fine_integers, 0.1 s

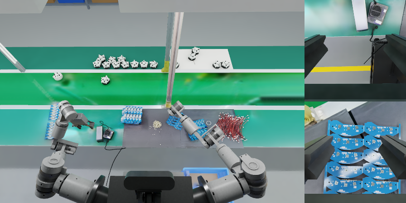R 620 -214 55, 41 -25 -88, -47 -88 3, 60. L 403 470 270, 3 -2 -100, -2 -100 2, 74. Camera -80 -19 1463, 51 2 -86, 1 -100 -1
62020,-21423,5544,28251,-7041,7073,6030,40303,46996,27042,31189,-289,395,7420

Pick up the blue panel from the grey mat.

62811,-23406,5718,28110,-7390,6899,7420,40306,46990,27045,31208,-268,384,7420
